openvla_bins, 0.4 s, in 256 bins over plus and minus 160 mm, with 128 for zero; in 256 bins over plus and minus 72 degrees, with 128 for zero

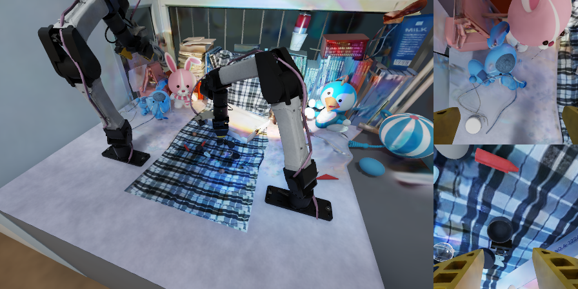R 15 -53 813, 1 77 64, -8 -64 77, 45. L -332 -373 808, 17 36 92, 94 21 -26, 94. Camera 532, -1 -77 -63

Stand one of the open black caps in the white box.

128 128 128 128 127 128 119 128 128 128 128 128 128 255
